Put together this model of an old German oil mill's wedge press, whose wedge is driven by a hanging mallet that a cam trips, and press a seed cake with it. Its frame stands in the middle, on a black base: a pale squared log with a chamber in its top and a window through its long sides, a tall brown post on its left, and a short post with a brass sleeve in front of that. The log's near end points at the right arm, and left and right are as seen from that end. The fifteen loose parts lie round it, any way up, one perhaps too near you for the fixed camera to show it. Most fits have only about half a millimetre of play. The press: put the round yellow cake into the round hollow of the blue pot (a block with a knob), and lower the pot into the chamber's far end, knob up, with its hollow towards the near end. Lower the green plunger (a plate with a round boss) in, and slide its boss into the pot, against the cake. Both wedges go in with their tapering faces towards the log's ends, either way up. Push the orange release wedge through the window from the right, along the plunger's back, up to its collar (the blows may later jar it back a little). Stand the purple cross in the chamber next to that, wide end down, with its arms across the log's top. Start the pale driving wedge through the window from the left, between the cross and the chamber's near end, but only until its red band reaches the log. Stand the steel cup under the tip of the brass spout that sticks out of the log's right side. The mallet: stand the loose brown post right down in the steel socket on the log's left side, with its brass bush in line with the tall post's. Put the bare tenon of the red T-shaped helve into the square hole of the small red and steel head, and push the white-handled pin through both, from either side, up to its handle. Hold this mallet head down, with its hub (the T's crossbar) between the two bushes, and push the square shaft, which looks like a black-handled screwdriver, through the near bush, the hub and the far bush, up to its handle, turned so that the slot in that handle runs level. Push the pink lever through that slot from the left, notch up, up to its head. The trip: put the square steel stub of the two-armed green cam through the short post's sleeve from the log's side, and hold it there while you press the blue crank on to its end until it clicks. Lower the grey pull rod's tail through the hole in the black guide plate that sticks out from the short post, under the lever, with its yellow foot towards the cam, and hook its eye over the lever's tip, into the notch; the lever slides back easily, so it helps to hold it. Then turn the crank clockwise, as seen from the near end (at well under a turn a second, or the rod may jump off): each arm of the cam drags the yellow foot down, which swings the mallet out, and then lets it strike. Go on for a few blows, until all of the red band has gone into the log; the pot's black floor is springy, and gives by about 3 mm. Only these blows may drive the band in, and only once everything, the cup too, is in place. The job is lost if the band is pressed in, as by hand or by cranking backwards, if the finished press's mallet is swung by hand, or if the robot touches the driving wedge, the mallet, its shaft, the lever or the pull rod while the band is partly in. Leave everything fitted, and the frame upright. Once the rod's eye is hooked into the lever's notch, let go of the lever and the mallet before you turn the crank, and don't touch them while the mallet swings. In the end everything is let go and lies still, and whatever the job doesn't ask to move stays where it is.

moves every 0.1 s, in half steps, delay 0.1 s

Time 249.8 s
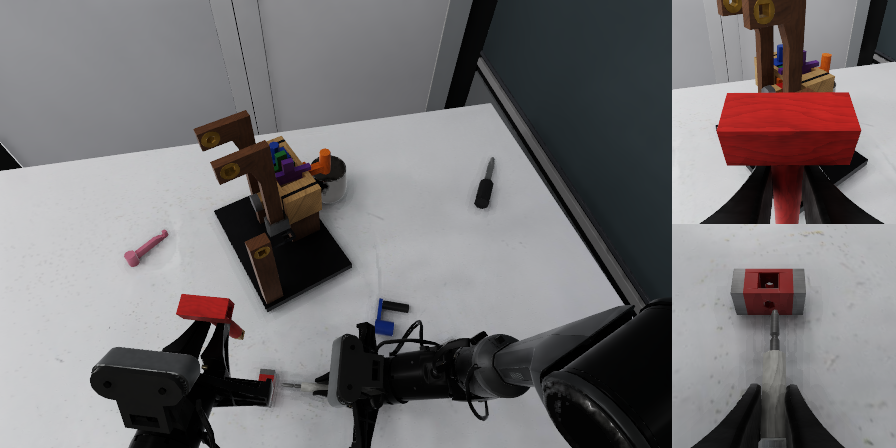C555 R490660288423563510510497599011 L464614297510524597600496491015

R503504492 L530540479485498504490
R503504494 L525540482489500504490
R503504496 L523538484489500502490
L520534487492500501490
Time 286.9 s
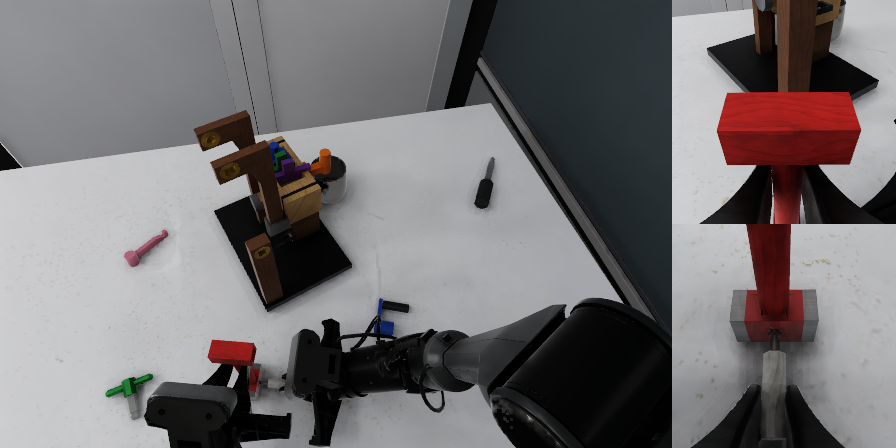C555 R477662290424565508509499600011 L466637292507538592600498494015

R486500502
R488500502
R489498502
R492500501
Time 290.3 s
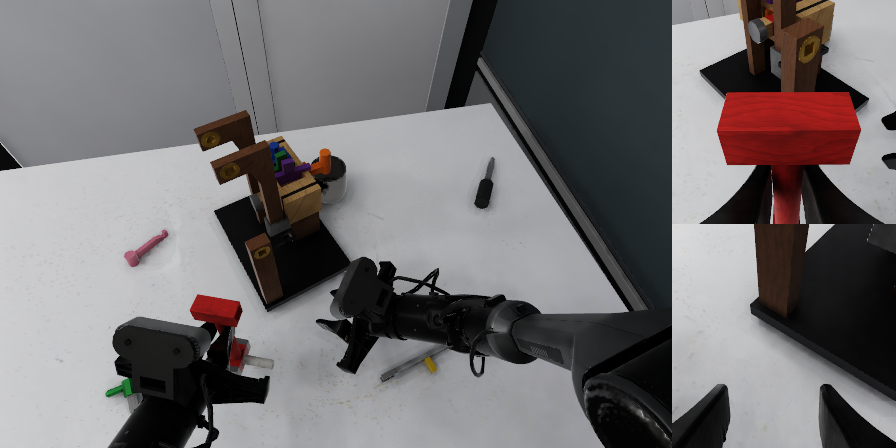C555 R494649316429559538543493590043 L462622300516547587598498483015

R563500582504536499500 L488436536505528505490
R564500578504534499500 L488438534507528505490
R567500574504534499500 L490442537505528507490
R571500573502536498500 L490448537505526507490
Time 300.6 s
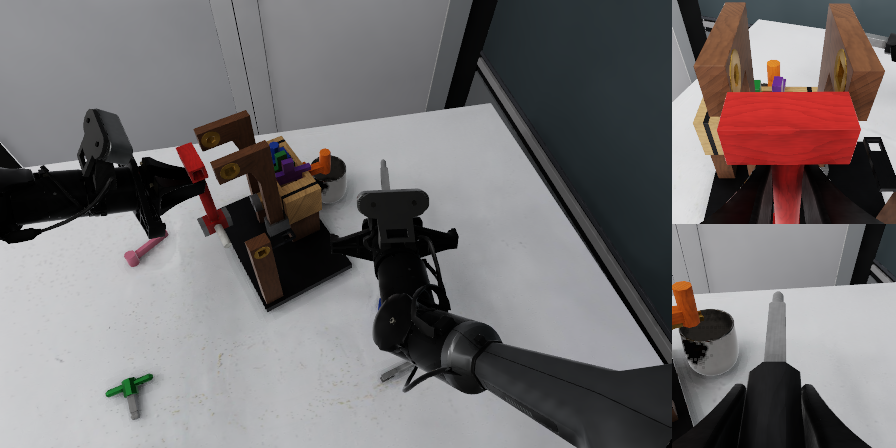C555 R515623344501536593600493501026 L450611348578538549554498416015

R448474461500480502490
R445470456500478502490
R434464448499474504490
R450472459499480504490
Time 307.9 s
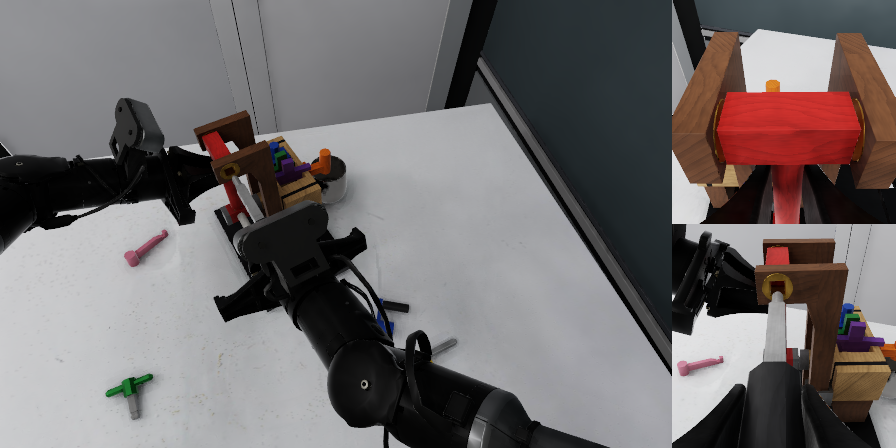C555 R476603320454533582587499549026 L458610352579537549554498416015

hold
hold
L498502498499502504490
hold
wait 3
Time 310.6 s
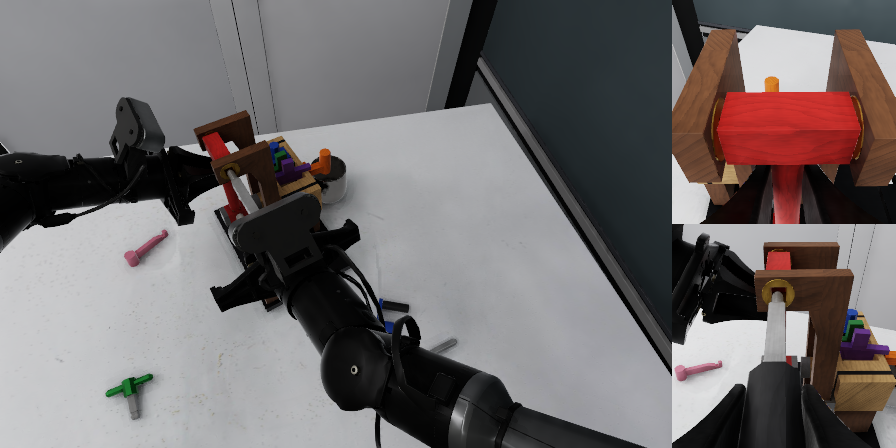C555 R474603323453533582586498550026 L458610352579538548553499415015

R494498511
R494498513
R494498511
R494500513
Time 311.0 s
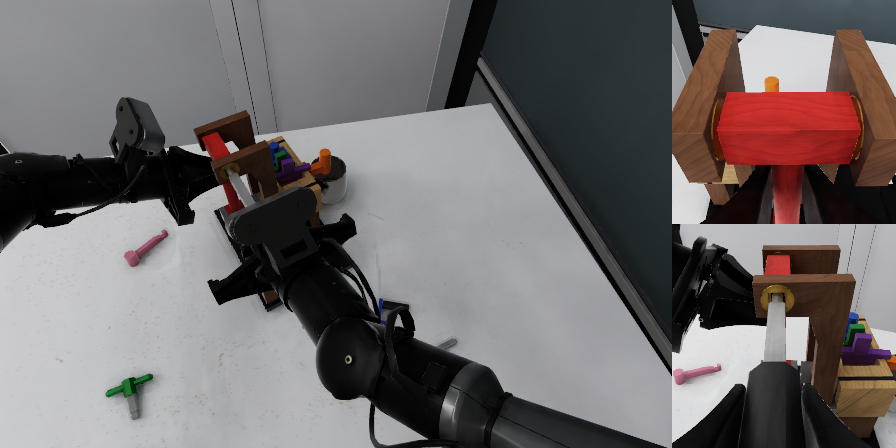C555 R473603325453533582586498550026 L458610352579538548553499415015

R492500513
R492498513
R494498511
R494498511
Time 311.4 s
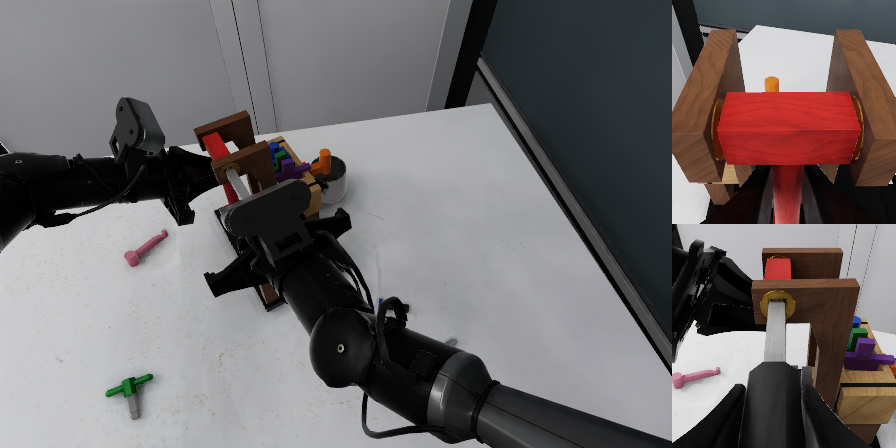C555 R472603327453533582586498550026 L458610352579538548553499415015

R497500508
R497500504
hold
hold
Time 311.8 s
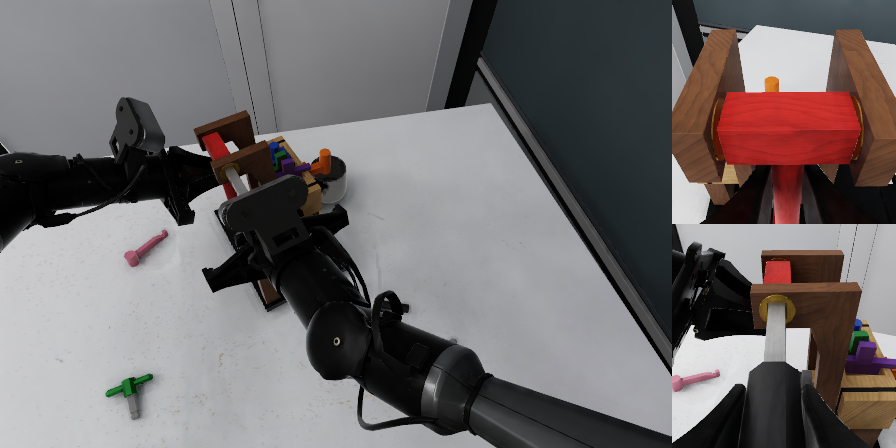C555 R471603328453533582586498550026 L458610352579538548553499415015

hold
R497498504
R497498506
R497498506
R497500506
R497500508
R495500507
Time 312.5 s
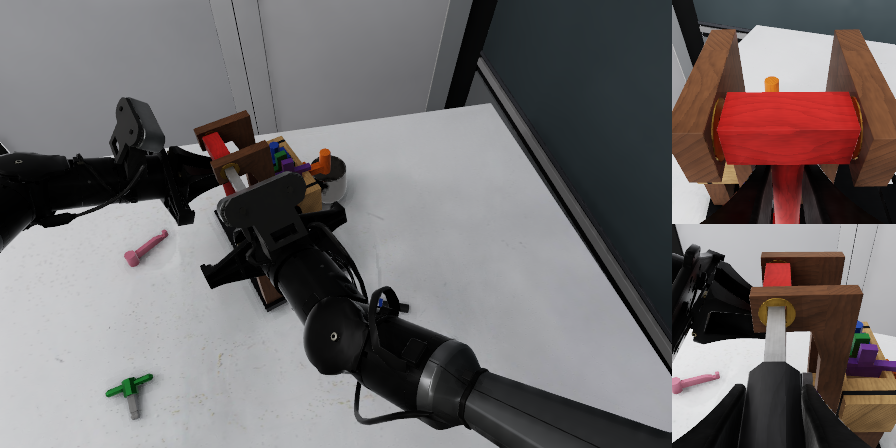C555 R471603329453533582586498550026 L458610352579538548553499415015

R497498508
R497498508
R497498508
R497500508
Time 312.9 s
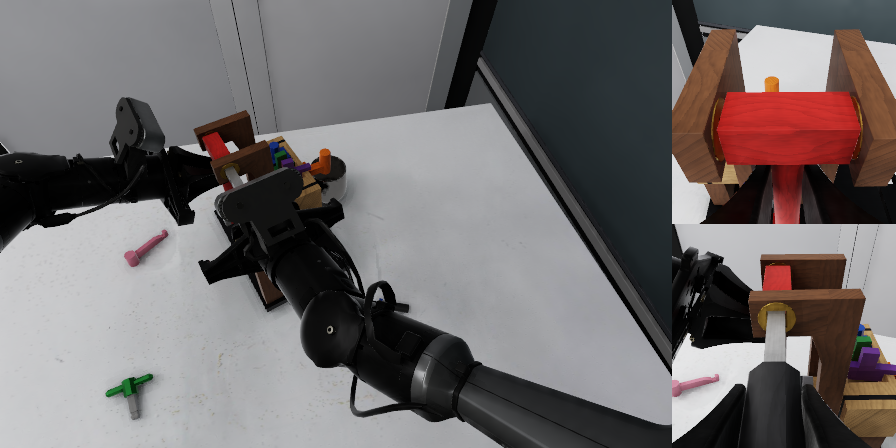C555 R470603330453533582586499550026 L458610352579538548553499415015

R497500506
R497498506
R497498508
R495498507
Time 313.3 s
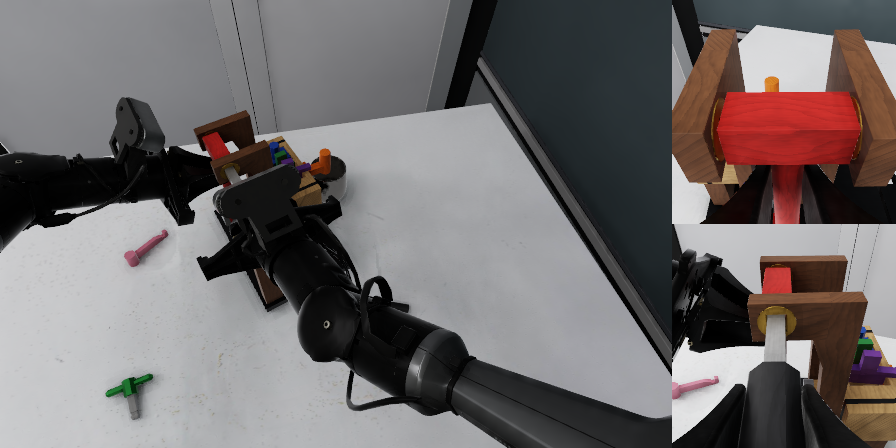C555 R469603331453533582587499550026 L458610352579538548553499415015

R497500506
hold
hold
hold
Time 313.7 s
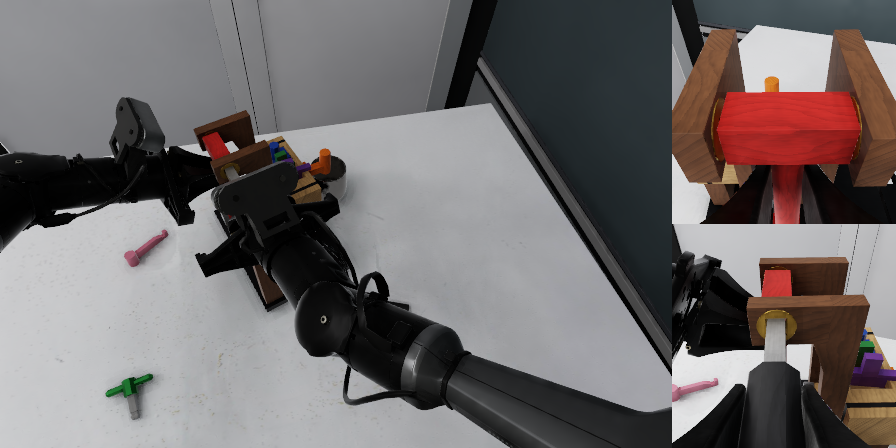C555 R469603332453533582587499550026 L458610352579538548553499415015

R497498504
R497498508
R494498509
R494500511
R494500511
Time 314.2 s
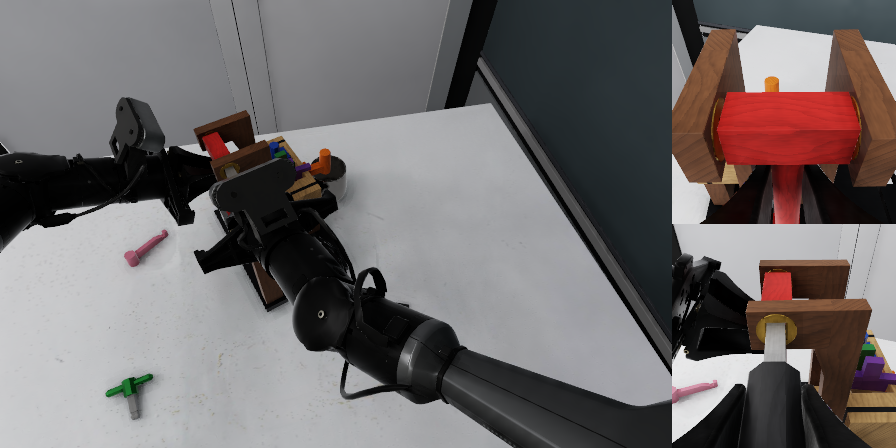C555 R468603334453533582586498550026 L458610352579538548553499415015

R494500511
R494498511
R494498511
R494500511 L500500500500500500516
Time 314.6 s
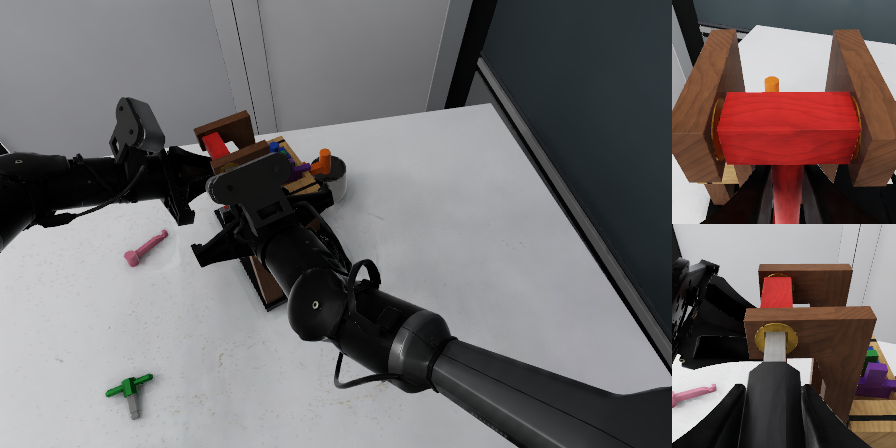C555 R467603335453533582586498550026 L458610352579538548553499415015

R494500511 L500500500500500500516
R497500506 L500500498500500500513
R497498504 L500504498
L500504498
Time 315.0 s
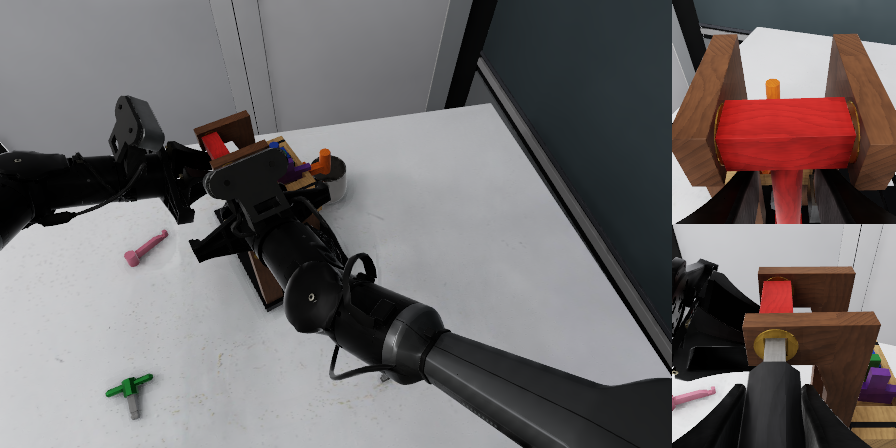C555 R466603337453533582586498550026 L458610352579538549553500415030

L500504498
L500504498
L500504498
L500504498
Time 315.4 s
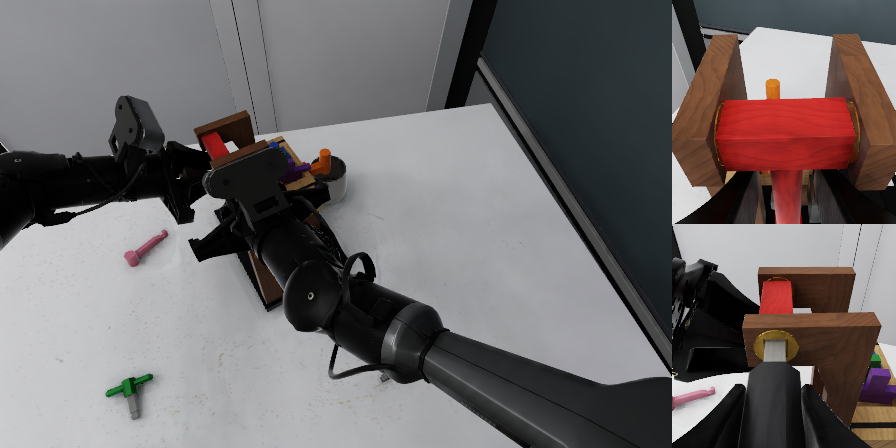C555 R466603337453533582586498550026 L458610352579538549553500415030

L500504498
hold
hold
hold
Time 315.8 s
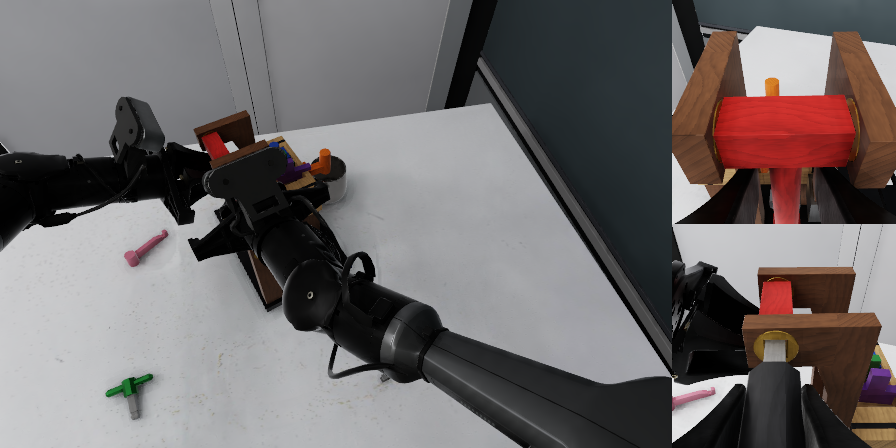C555 R466603337453533582586498550026 L458610352579538549553499415030

hold
R498498502
R497498504
R497500506
R497500506
R497500506
R497498506
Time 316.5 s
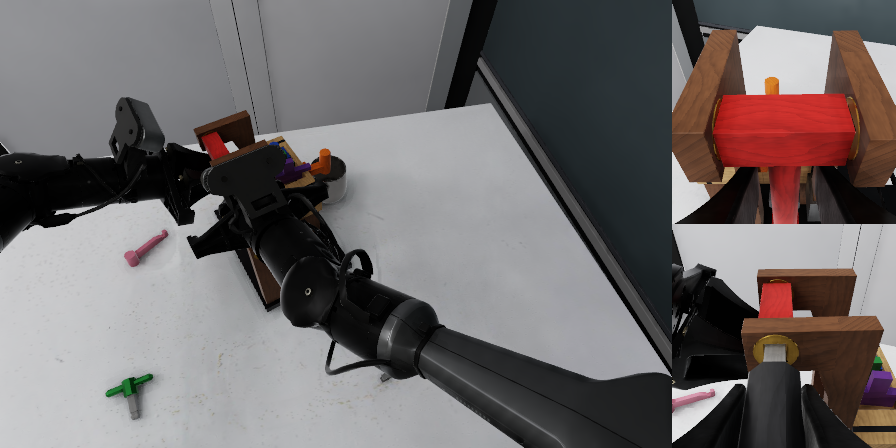C555 R466603338453533582587499550026 L458610352579538549553499415030

R497500506
R497500506
R497500506
hold
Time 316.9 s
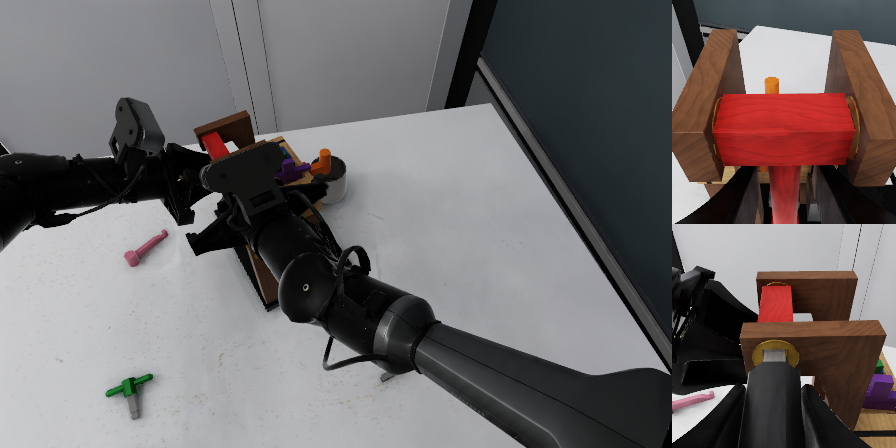C555 R465603339453533582587499550026 L458610352579538549553499415030

hold
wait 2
R500500502
R497500504
R497500508502500502490
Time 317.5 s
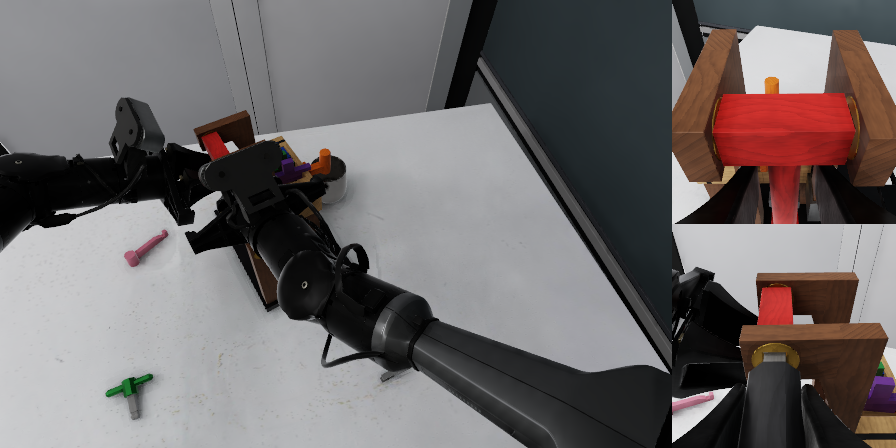C555 R465603339453533582586498550026 L458610352579538549553499415030

R494500509
R495500507
R495500507
R497500508
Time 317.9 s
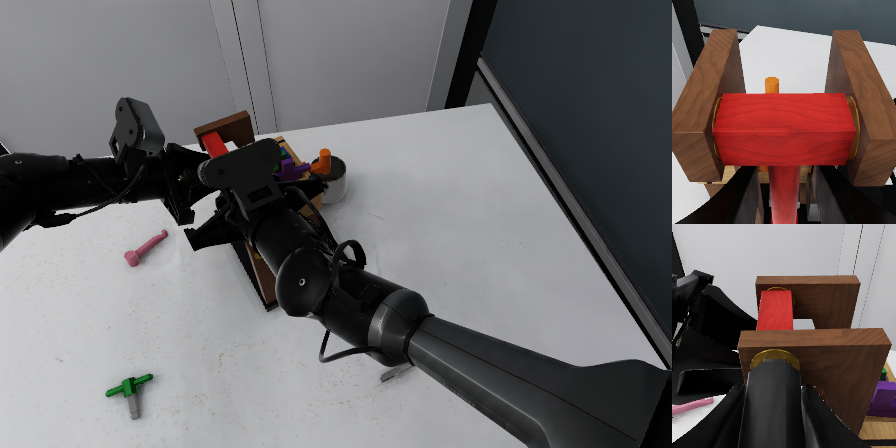C555 R464603341453532582586499550026 L458610352579538549553499415030

R497500508
R495500507
R495500507
R497500506
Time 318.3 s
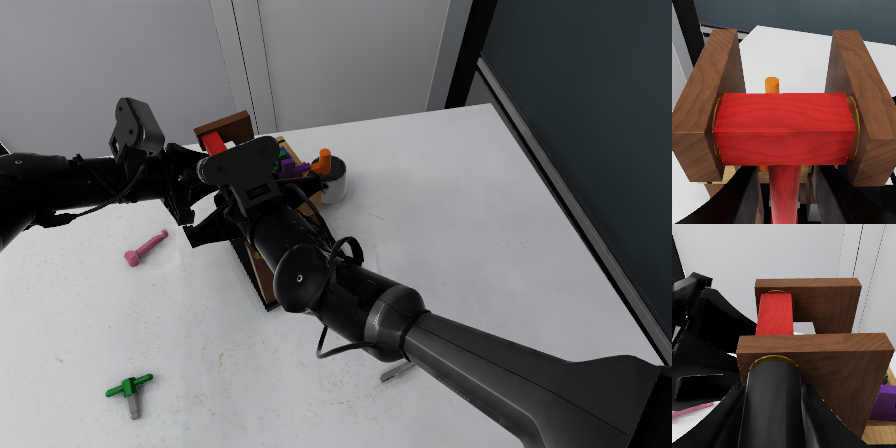C555 R464603342453532582586499550026 L458610352579538549553499415030

hold
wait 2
R498500502500500500520
R498500502500500500520
R500500500500500500516
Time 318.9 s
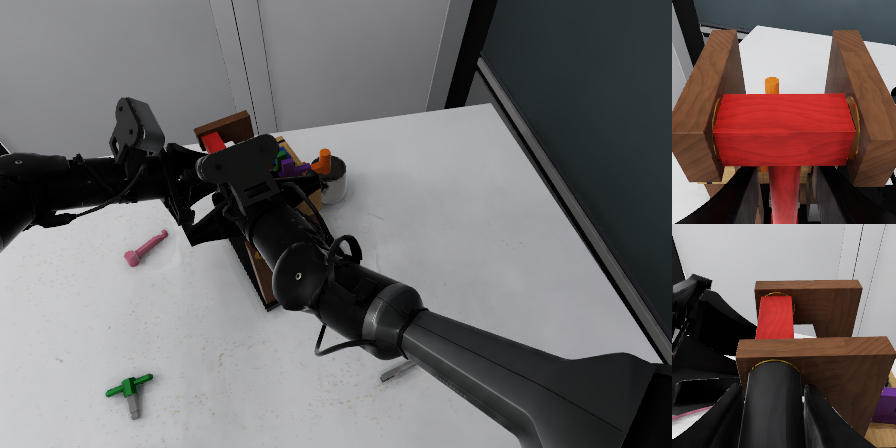C555 R463603342453532582586499550036 L458610352579538549553499415030

R502506498
R504508499
R504508499
R502508498
R509498483 L485492493
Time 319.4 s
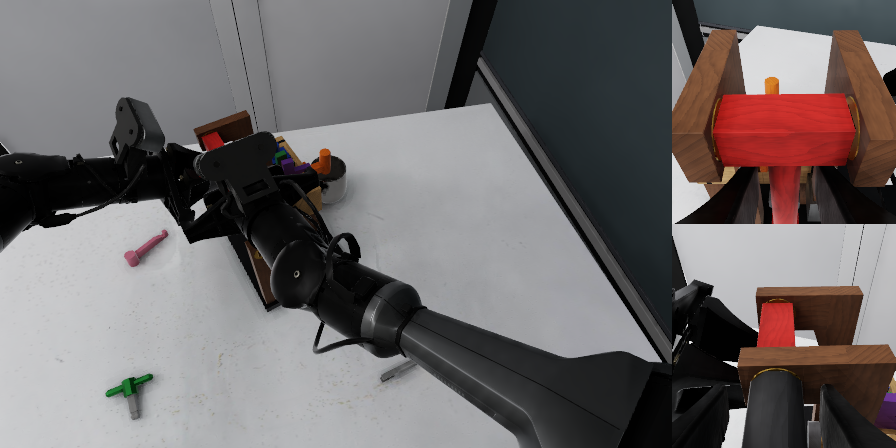C555 R463602342453531582586499550044 L458610352579538549553499415030

R516490468 L470484485
R525478449 L445482475500498502500
R531468436 L424482467
R527470446 L430490472
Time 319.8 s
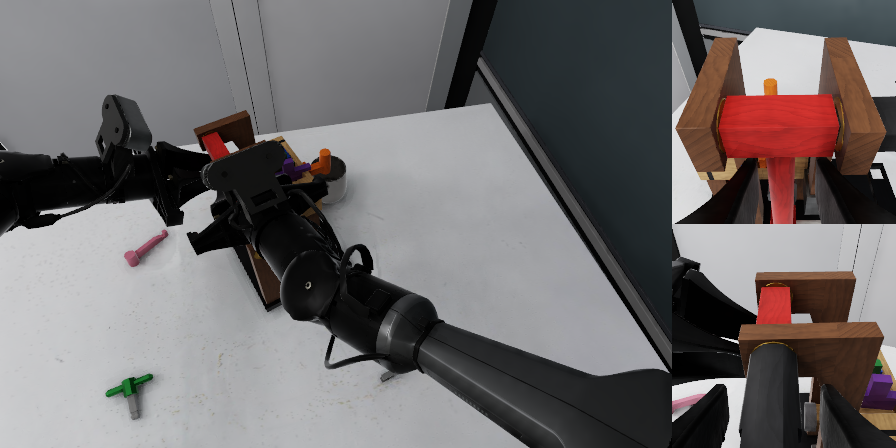C555 R466602337453533582586499550044 L454607349579538549553499415030

R530482452 L428514482495492505500
R534492455504502499500 L427534490492486509500
R539498452506502499500 L420550495490484510500
R539498452508502499500 L415558500490480512506
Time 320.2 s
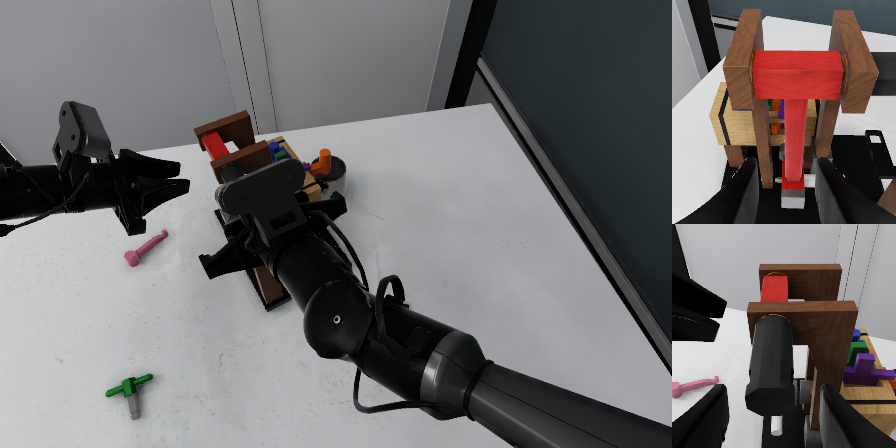C555 R472601329453533582586498550044 L444608346576541551556498417030

R540500454510500500500 L415564502490478512506
R540502454510500500500 L416566502490478512500
R526498468508500501500 L441546502492484509500
R524498468510498502500 L443548501492484509500
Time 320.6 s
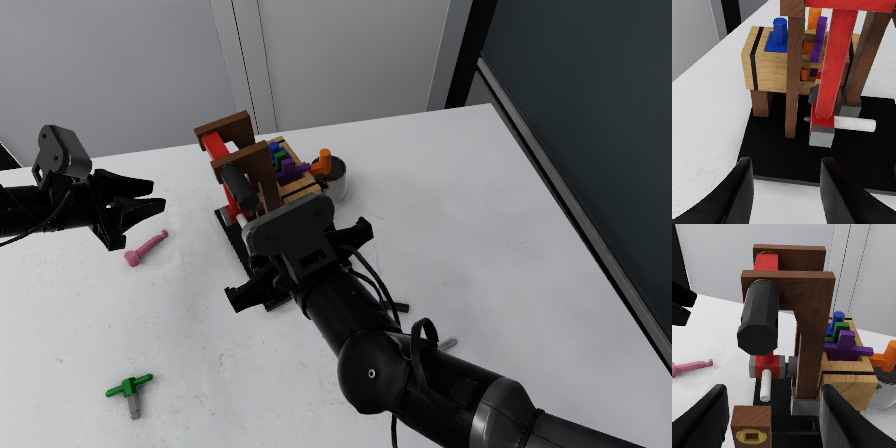C555 R479603322454531583586494550044 L432617345568548555564498423036

R526500464510498502500 L438558498490482510500
R534504457512496502500 L428570496488480512500
R521498469510498502500 L441552498492484511500
R521498469510496504500 L440556496490486510500
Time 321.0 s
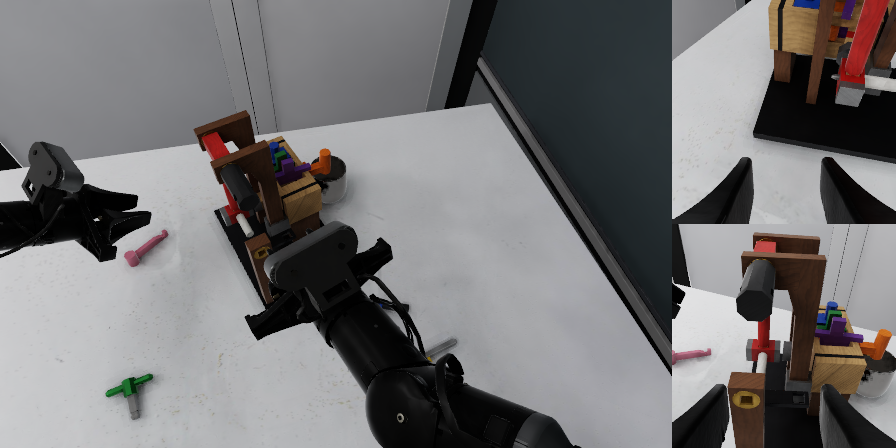C555 R484605316453529583585492551044 L424624345561554558570498429036

R524500466511494506500 L437564491488484510500
R531504459513492506500 L427578486486482512500
R521500469511492506500 L443566490488486508500
R521498471511492506500 L443568486488486510500
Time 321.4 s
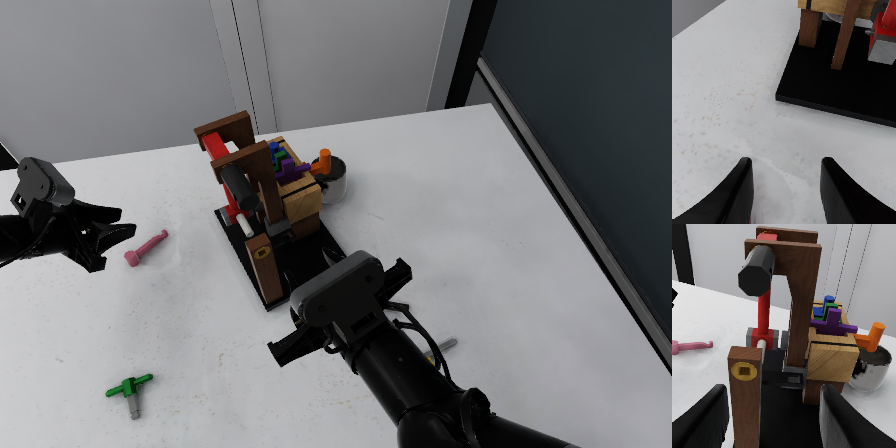C555 R488607311450526583584490553044 L416631343553560560575499434036

R525496472513492508500 L442572484486486510500
R534500467515490509500 L433584478486482512500
R524496478513492508500 L446568483488486510500
R527494484512494512500 L457576489488488508500
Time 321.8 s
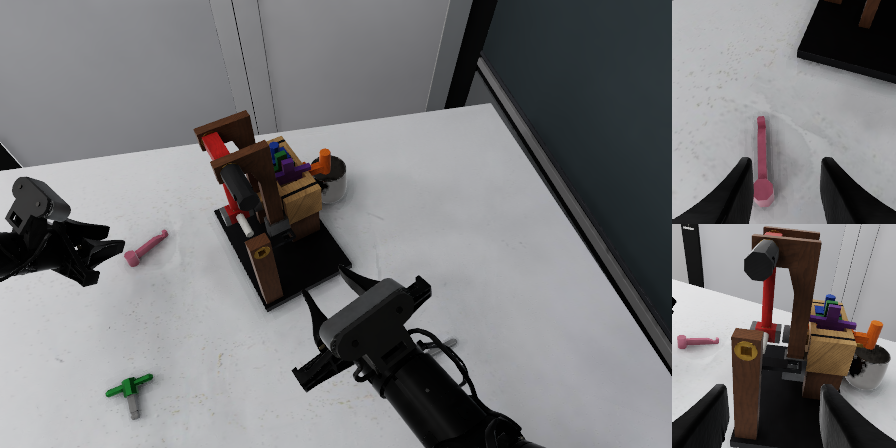C555 R493609306446521582581488557044 L409639341546565560579500439036

R531492487512494512500 L466580494489490506500
R535492488512494514500 L468588495489490506500
R524490490510494512500 L475570494491492505500
R525490498510494514500 L480544497496494501500
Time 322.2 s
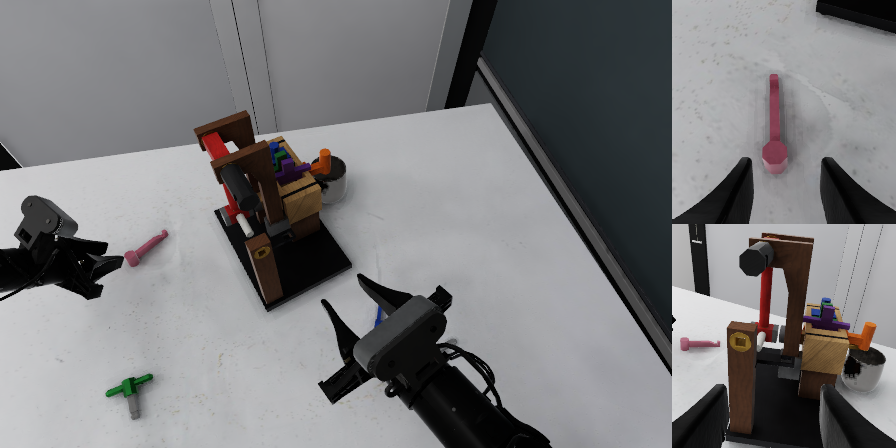C555 R498610304443515581580489559044 L405649340541570559581501442036

R525490506510496514500 L486526498496494499500
R527490509508496514500 L488520498496494499500
R517494505506496511500 L487520496496494499500
R514498502502496511500 L489520496
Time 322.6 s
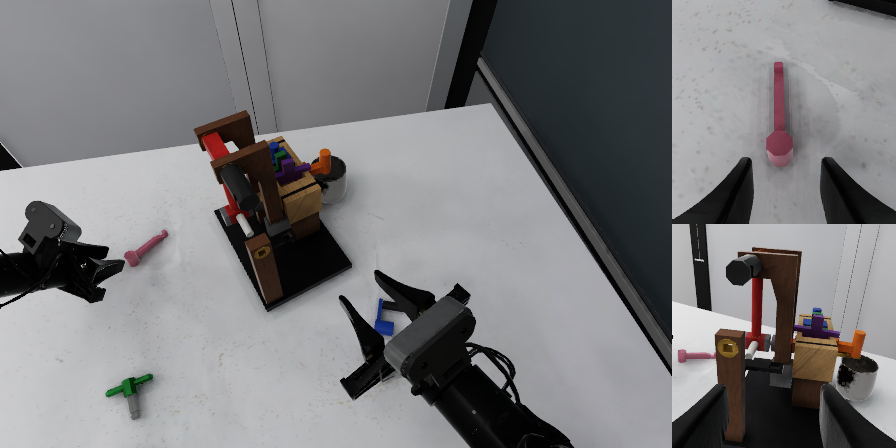C555 R503609306441509581580491559044 L404651340540570559582502443036

R512500500500496510500 L491520494
R514500500500496510500 L490516496
R514502500498494510500 L492510497
R512502500498494512500 L496504499
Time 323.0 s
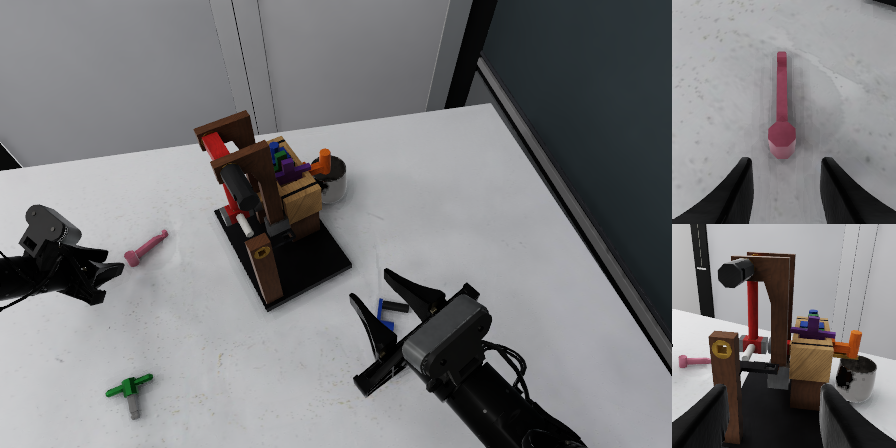C555 R506610306440506580580494560044 L403653339539571558583500444036

R508502499498494510500
R503498496501496508500
R501496496
R498496498
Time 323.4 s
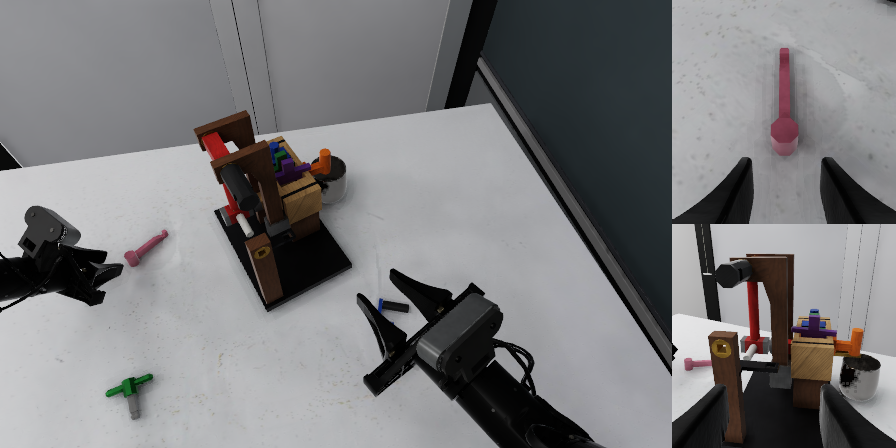C555 R507610306438505579579498562044 L403653339539571558583500445036

hold
hold
hold
hold
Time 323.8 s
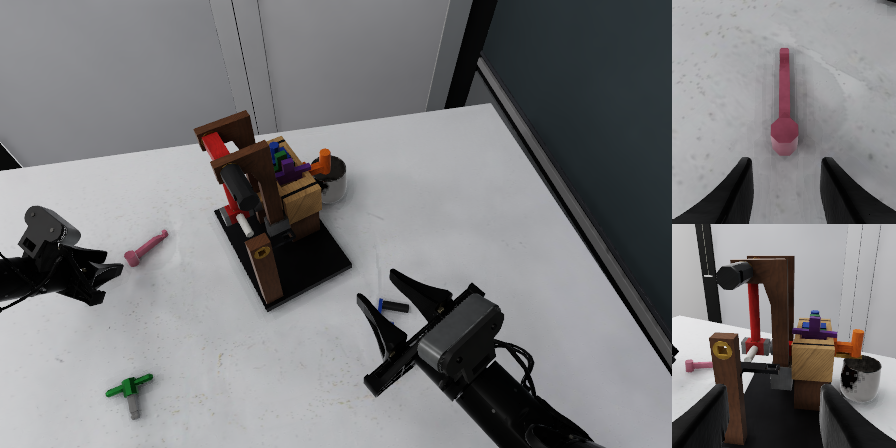C555 R507610306438504579579498562044 L403653339539571558583500445036

hold
hold
hold
L505510509
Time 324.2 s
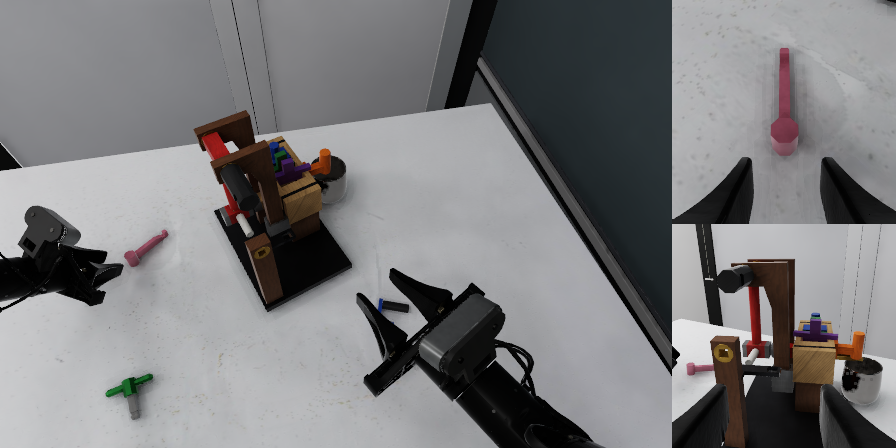C555 R507610306438503578578499562044 L403653339539571558583500445036

L511520516
L508516515
L511512520
L512508522504504501500
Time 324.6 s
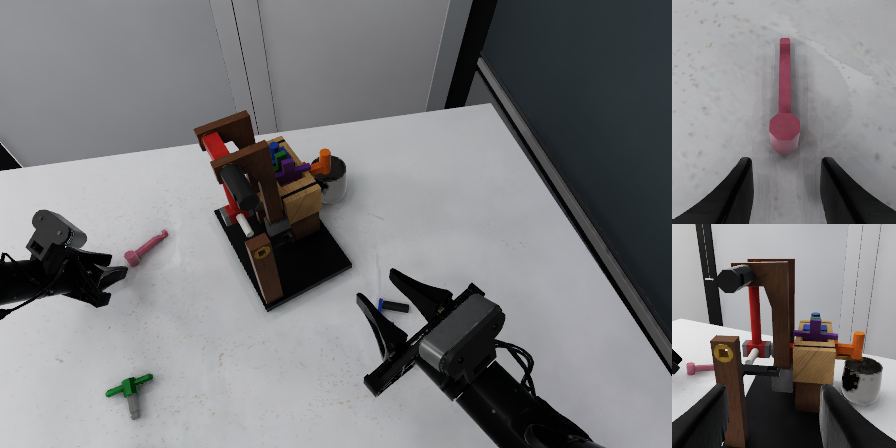C555 R507610306438503578578499562044 L403657340539572558584499445036

L512508522
L509504518
L509502518
L509502518
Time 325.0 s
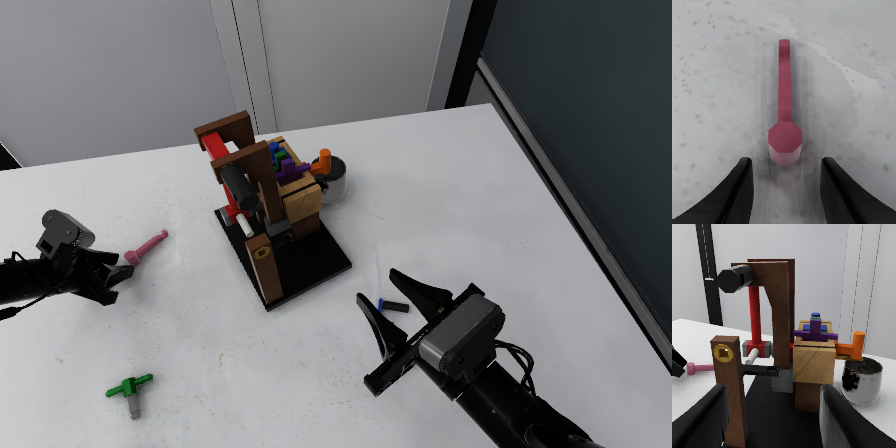C555 R507610306438503578578499562044 L405659342539572557583499444036

L508500515
L509502516
L509502518
L509500516
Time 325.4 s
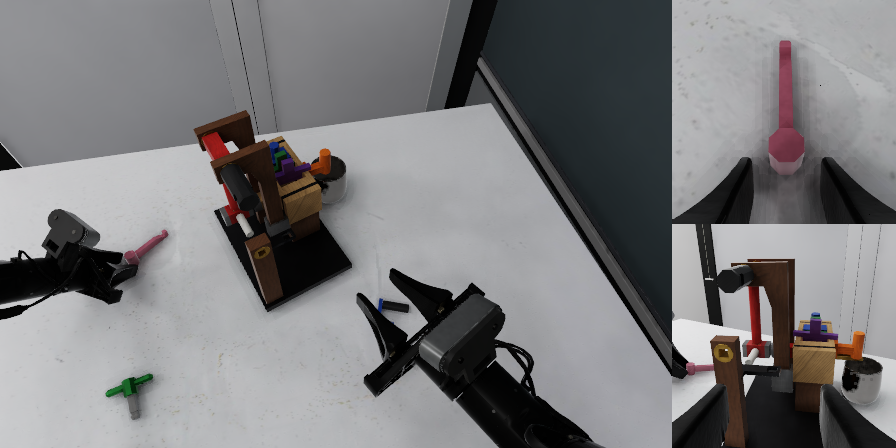C555 R507610306438503578578499562044 L405661343539572558583499444036

L508496512
L505494509
L503492509
L503492509
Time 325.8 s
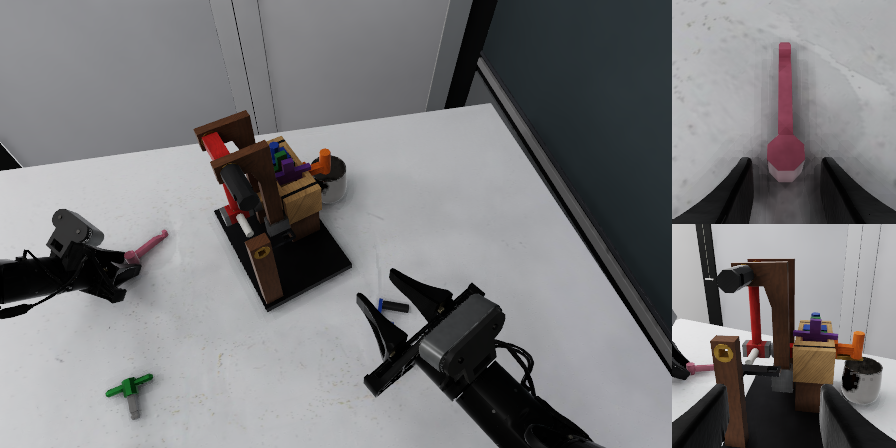C555 R507610306438503578578499562044 L406662344539572558583499444036

L503492509
L503494507
L503496505
hold
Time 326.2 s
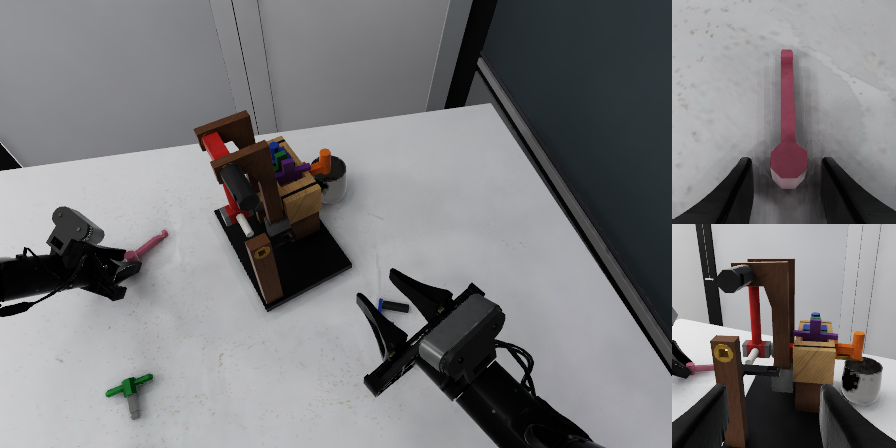C555 R507610306438503578578499562044 L406661345539571558583500444036

hold
hold
hold
L500500500500500500464
L500500500500500500464
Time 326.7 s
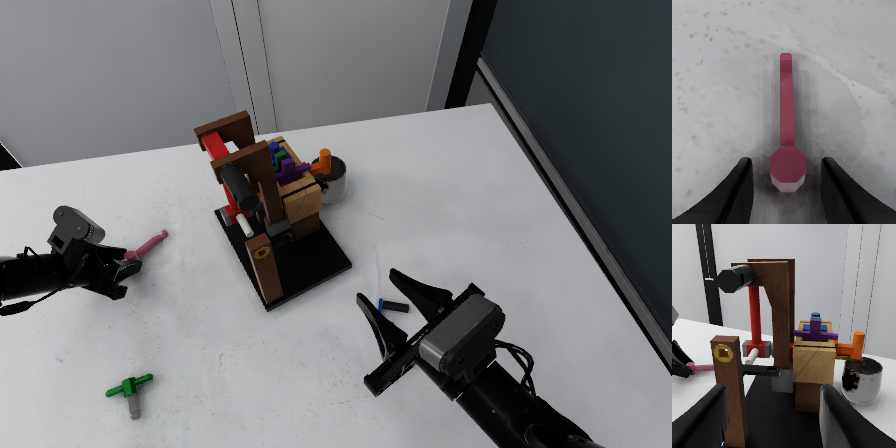C555 R507610306438503578578499562044 L407661345540571558583500444021

L498502500500500500479
L500502500500500500484
L500500500500500500484
L498502498500500500484
L504454499
L509406497500502498490
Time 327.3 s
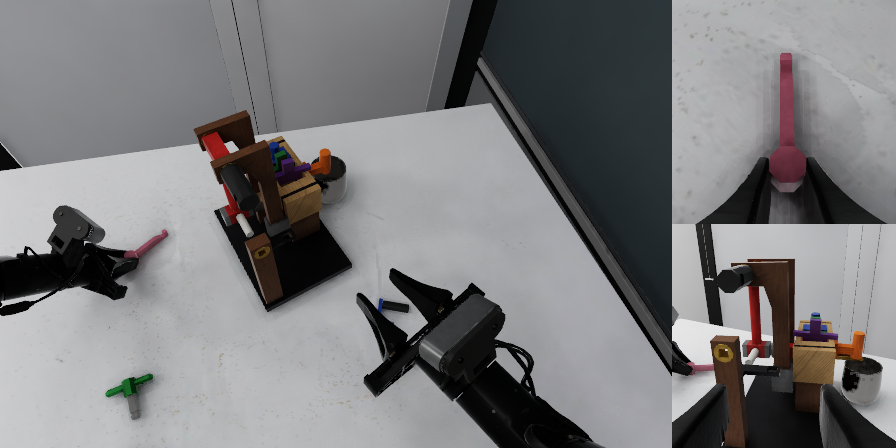C555 R507610306438503578578499562044 L406661345539571558583500444017

L531370487503508496490
L552352478505516493490
L573360462505522493490
L583370451505524493490
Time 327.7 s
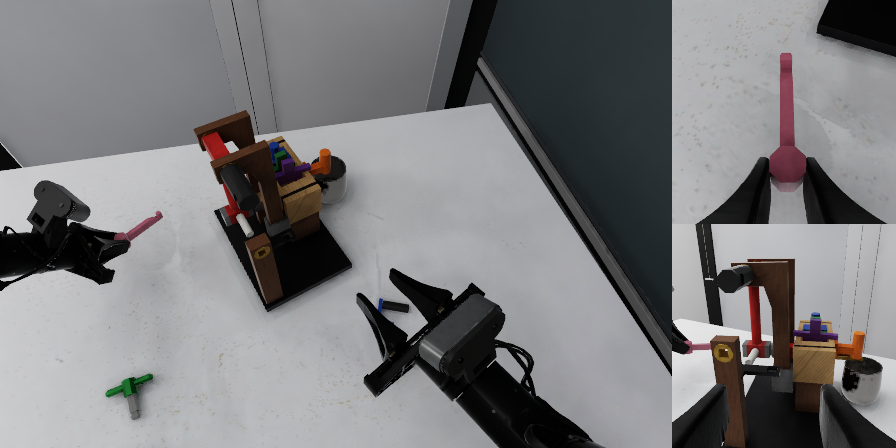C555 R507610306438503578578499562044 L410643344543570558581500441017

L585378439505524493490
L585386429503526494490
L585398417501526494490
L586404411499526496490
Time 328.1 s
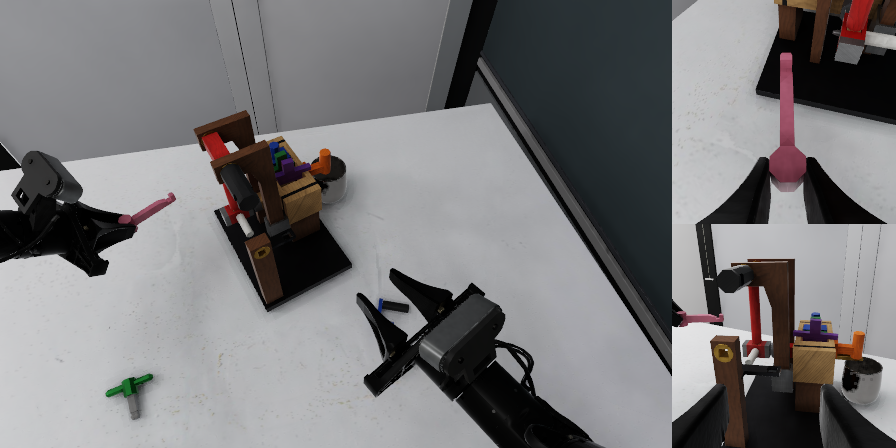C555 R507610306438503578578499562044 L423622337552565555572501431017

L585412405499526496490
L584414401496526497490
L572440425496520497490
L555464452496514499490
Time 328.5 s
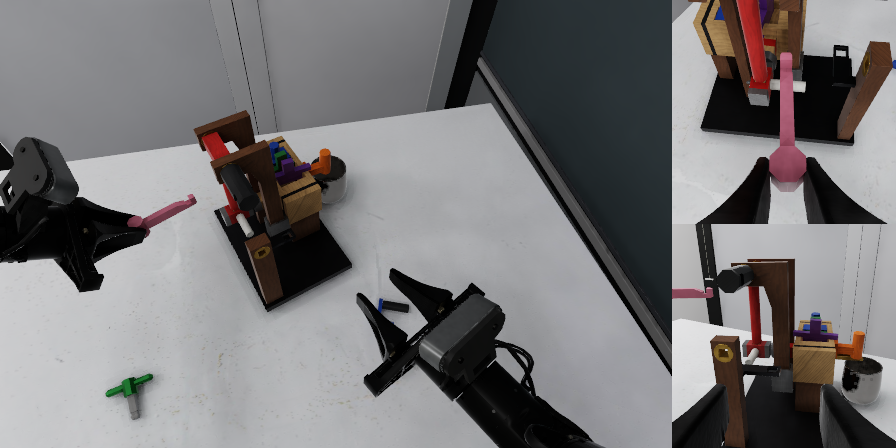C555 R507610306438503578578499562044 L437607324560563548562501421017

L541482474496508499490
L529486483
L525484486
L520480489
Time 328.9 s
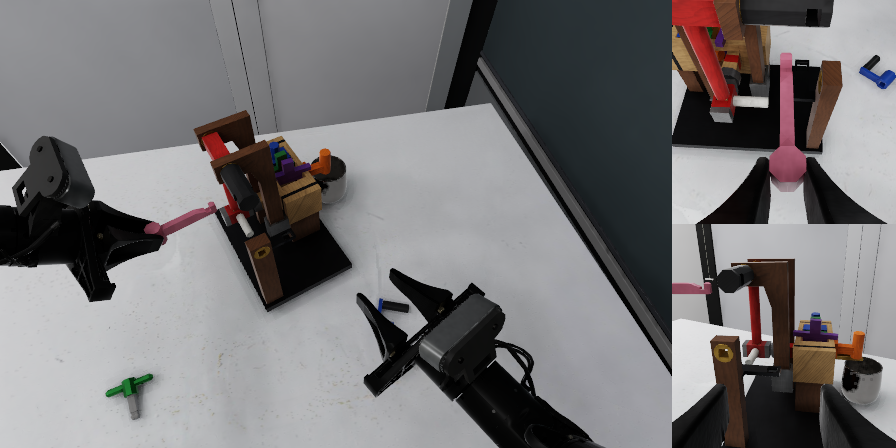C555 R507610306438503578578499562044 L444605320563564544558498419017

L518480491502502500490
L517480493
L517480493502502500490
L513482494
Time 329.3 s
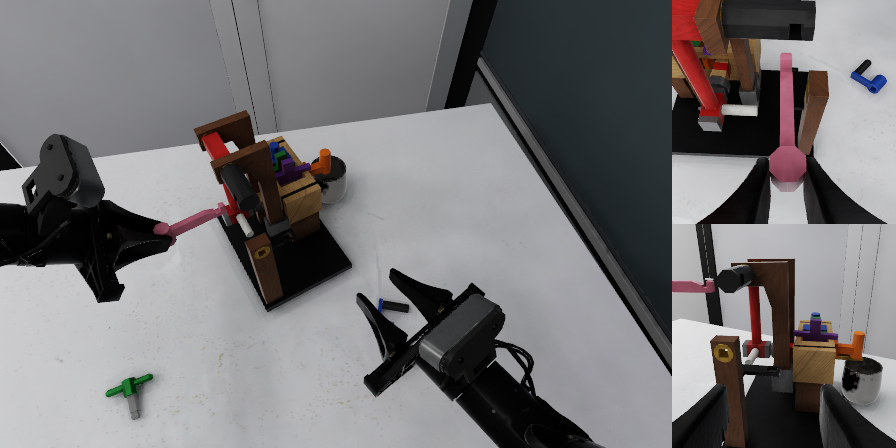C555 R507610306438503578578499562044 L447604320564564542557498418017

L507484493
L503488494
L501488494
L499488494
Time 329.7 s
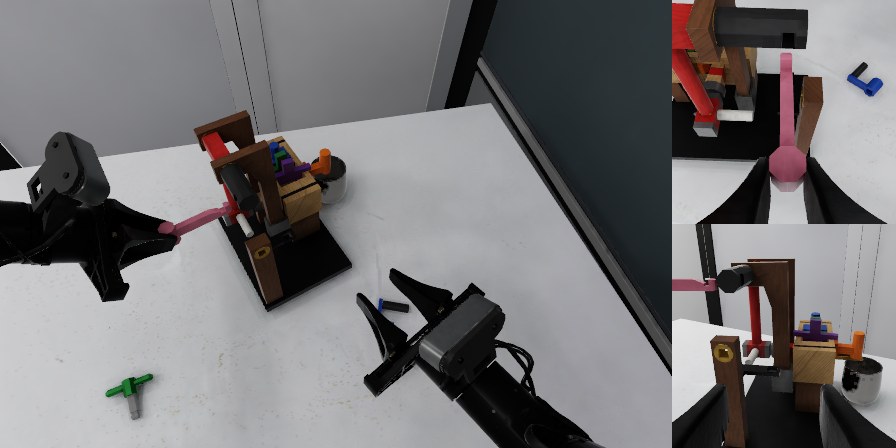C555 R507610306438503578578499562044 L448603319564564542556498417017

L499488494
L499490496
L500494498
hold
